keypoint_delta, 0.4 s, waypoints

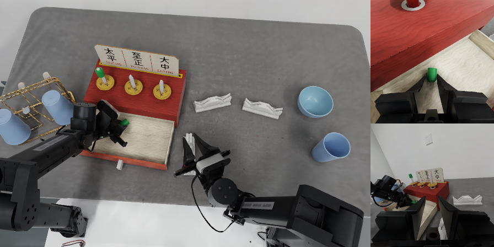R 32 715 247, -43 2 90, 89 20 42, 32. L -201 851 344, 43 76 49, 75 0 -66, 23. Camera 876, 2 92 38, 100 -2 0

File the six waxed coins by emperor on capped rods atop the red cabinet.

R500500500496499498504501502 L500485495485500511511500487
